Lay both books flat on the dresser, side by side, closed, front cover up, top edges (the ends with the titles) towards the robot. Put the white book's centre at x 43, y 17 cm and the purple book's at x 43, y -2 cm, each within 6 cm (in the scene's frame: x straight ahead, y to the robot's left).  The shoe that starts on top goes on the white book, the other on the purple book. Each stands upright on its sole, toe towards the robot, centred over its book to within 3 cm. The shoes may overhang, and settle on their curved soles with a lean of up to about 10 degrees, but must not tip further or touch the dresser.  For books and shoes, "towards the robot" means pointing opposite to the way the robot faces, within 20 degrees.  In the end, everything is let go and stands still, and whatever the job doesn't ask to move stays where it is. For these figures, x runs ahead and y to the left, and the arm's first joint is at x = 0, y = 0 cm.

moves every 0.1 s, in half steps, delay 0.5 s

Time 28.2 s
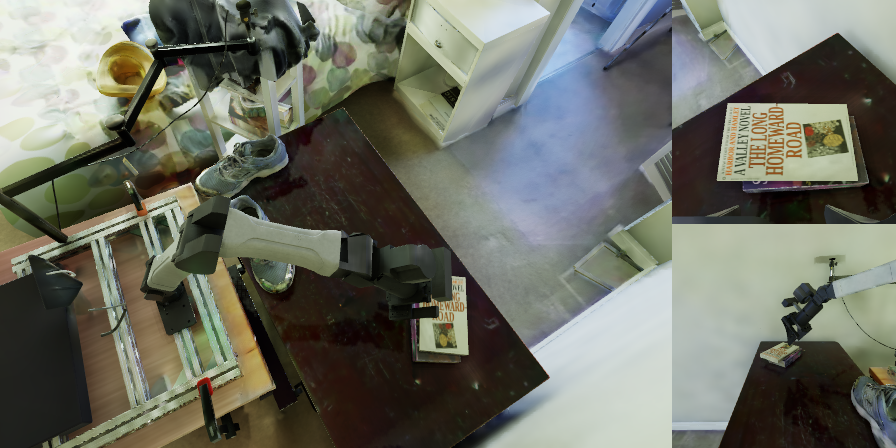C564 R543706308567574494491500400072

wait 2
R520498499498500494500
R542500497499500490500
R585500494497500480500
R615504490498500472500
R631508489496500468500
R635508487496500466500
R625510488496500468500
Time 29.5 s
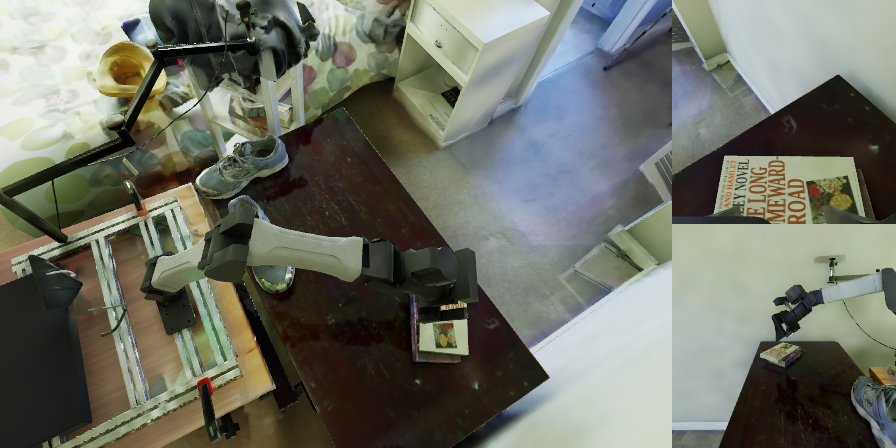C564 R563706307578563493491500400072

R510588495499500508500
R500580496499500510500
R502560496500500506500
R502532496
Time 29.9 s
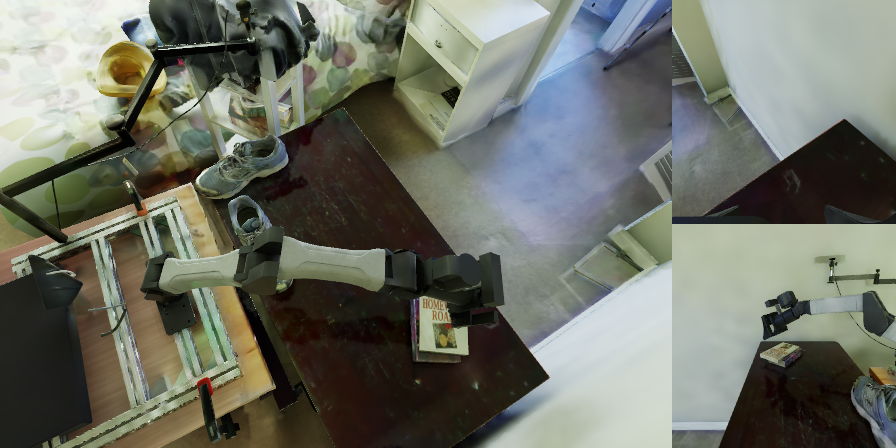C564 R580709306586550493491500400072

R504510496
R504500496
R502502496
R500506496
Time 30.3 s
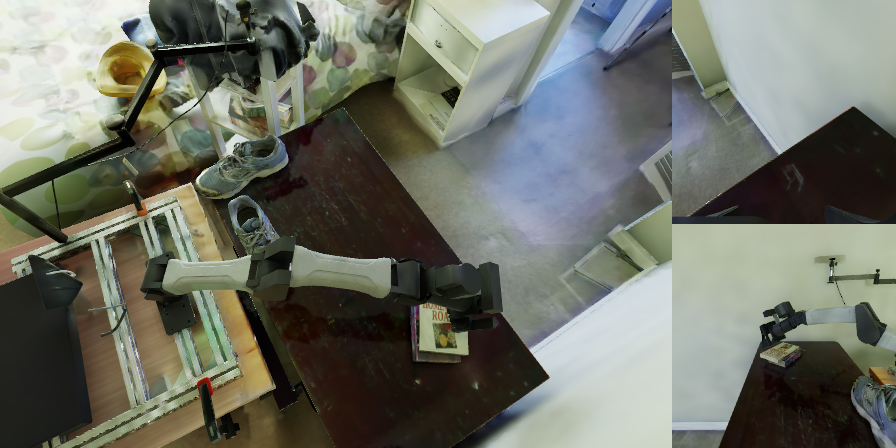C564 R582721306585552493491500400072

R500508496
R498508496
R498510496
R498510496
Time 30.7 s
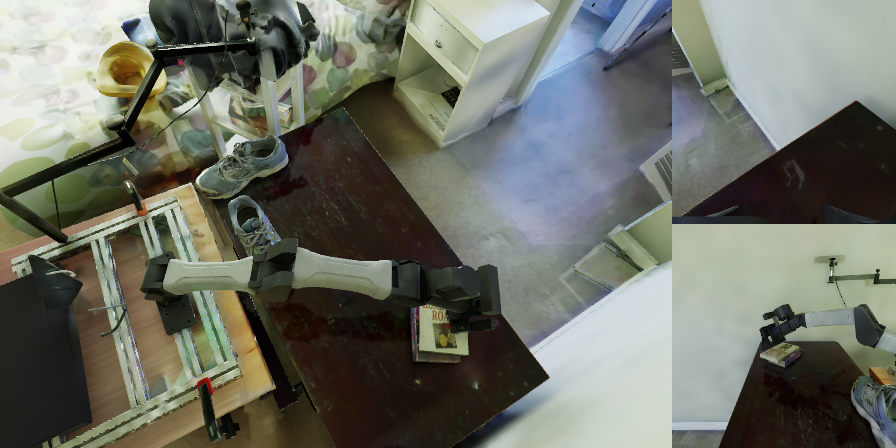C564 R582723306585553493491500400072

R498510498
R498508498
R498506498
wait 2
R492510501500500506500
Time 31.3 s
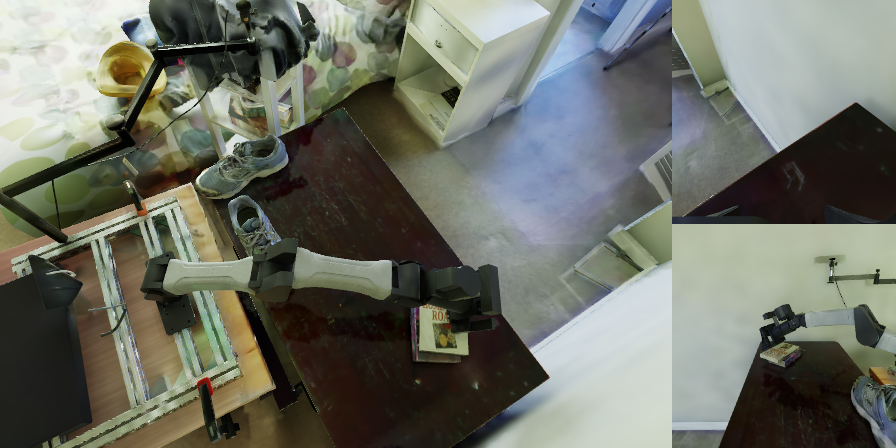C564 R583723306585552493491500400072

R486518501499500510500
R470522502501500518500
R456526505502500526500
R443522508502494530500
R429522513502488536500
R412522520501478546500
R402522524501468552500
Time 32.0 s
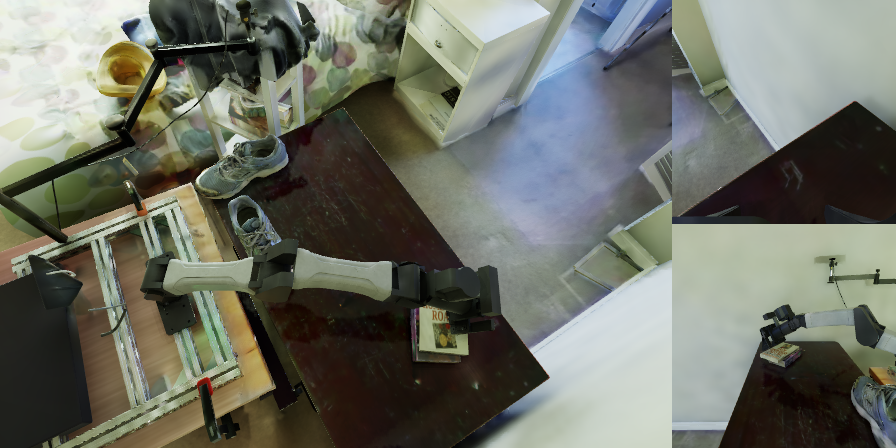C564 R582723305585553493491500400072

R396522527499462550500
R388522531499456550500
R378522528497454552500
R376520528494452554500
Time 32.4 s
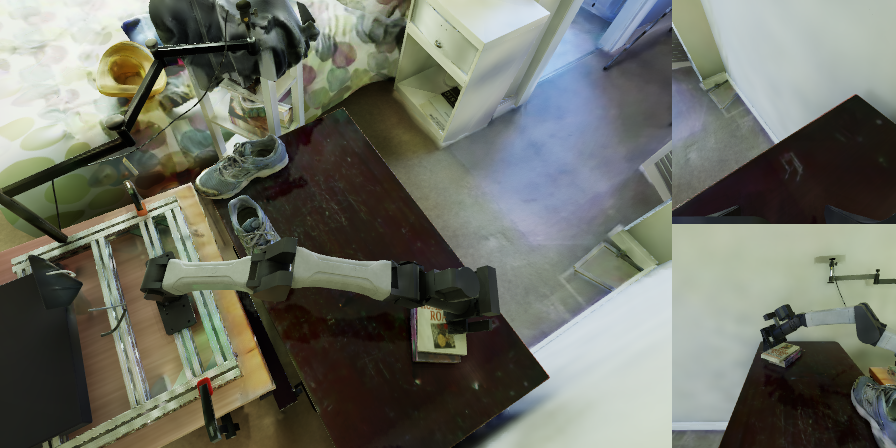C564 R580724305582556494493499400072

R372520524492450554500
R366520519491450551500
R361524513481450547500
R359528507471452542500
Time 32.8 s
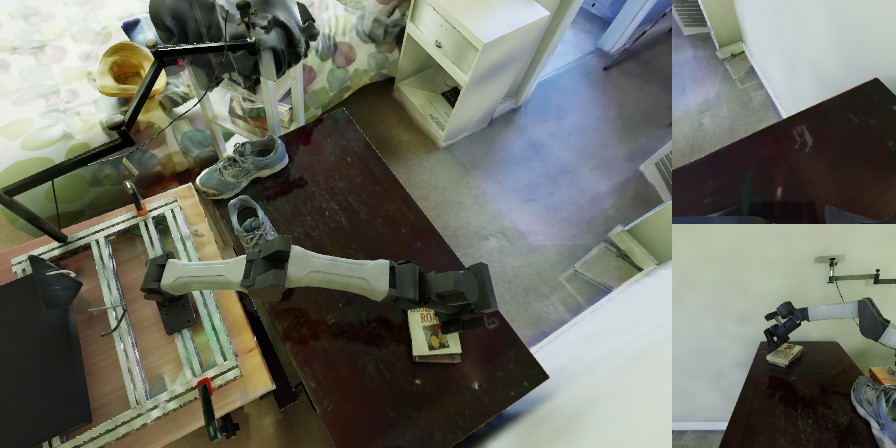C564 R572724307574567505508498400072

R362530499469452538500
R372534494472454536500
R377536486480454535500
R381532484486454533500
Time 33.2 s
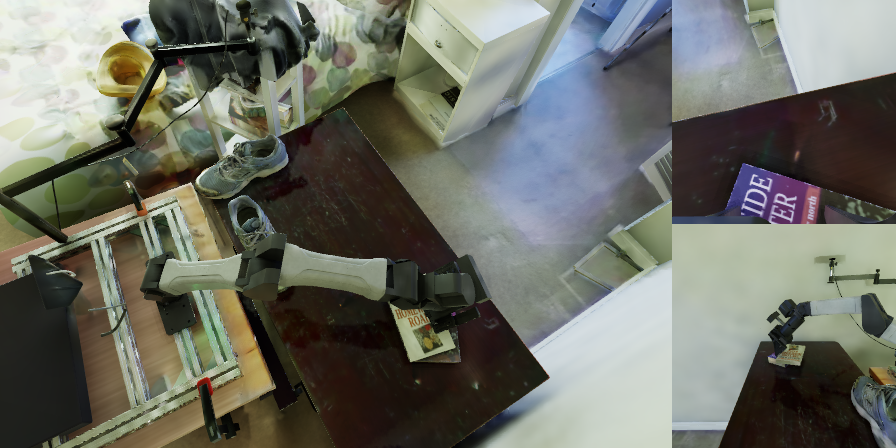C564 R562724309563576516530495405072

R395518481490460525500
R399516477496468526500
R424518495500482526500
R451520513504492528500
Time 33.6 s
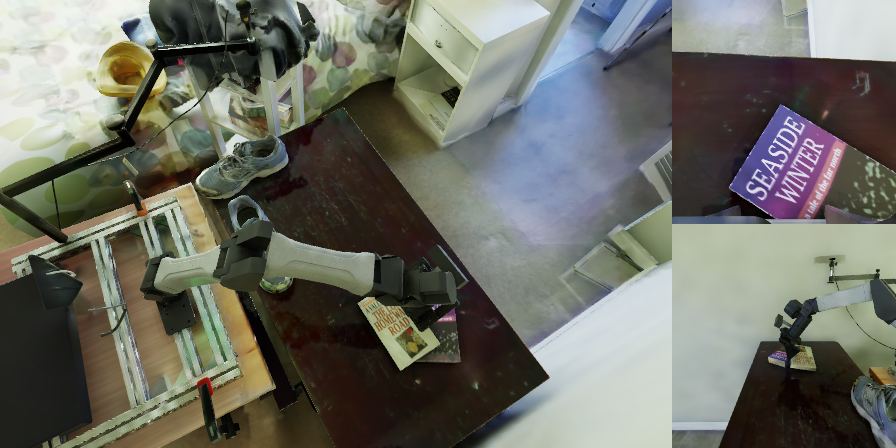C564 R548725308551584519551487415072

R464524524510498535500
R478526529516500535500
R471522520514498529500
R461524511513496521500
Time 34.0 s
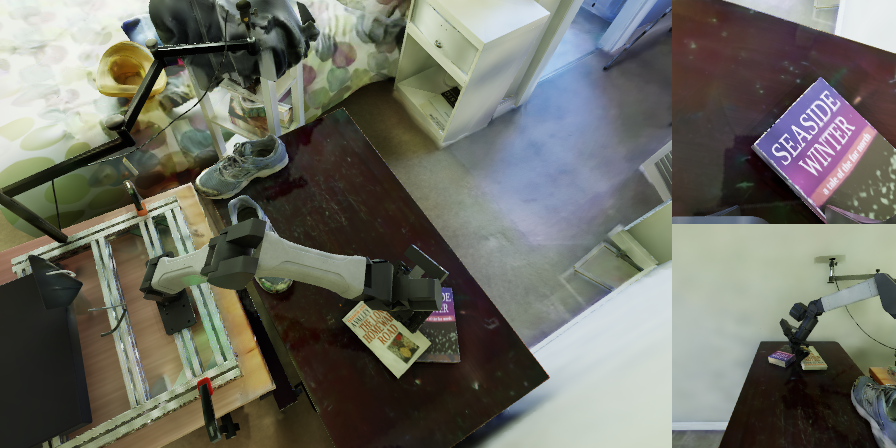C564 R540727307545586524568484429073

R446528500511490515500
R433532488509488515500
R417532476507484516500
R406530466505482520500
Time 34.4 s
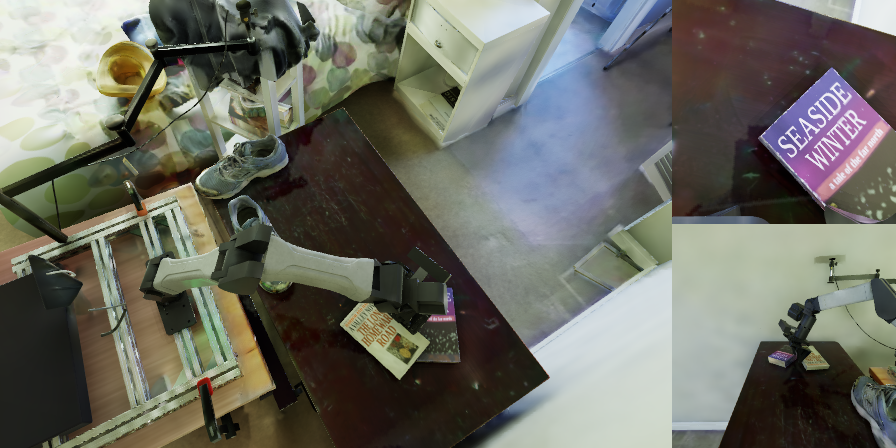C564 R539727306537589526570492429073

R397526455501474522500
R391524449499468522500
R389522445496462524500
R390520443494458524500
